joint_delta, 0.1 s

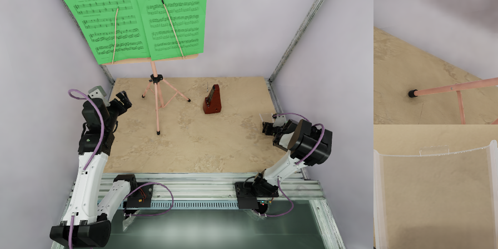R joints -33 104 31 36 -25 -18, 367 -458 23, 83 -5 -55, -6 -100 1, 60. L joints 1 49 53 -21 -5 -27, 315 330 329, 95 12 -28, 23 -88 41, 87. Camera -111 26 845, 50 1 -87, 0 -100 -1

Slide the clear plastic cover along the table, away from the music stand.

R499493501472505497519
